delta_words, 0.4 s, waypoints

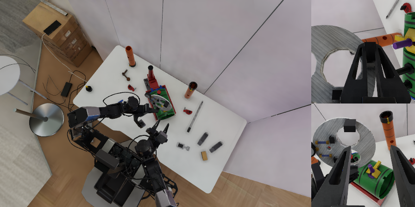R 38 903 141, 48 19 86, 80 30 -51, 45. L 2 1039 234, 92 39 0, -39 92 -5, 12. Camera 1323, 0 97 26, 100 0 0

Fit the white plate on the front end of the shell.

R up 2 tipaway 0 open 1 L right 12 up 17 near 53 tipaway 2 cw 1 tipright 3 close 12
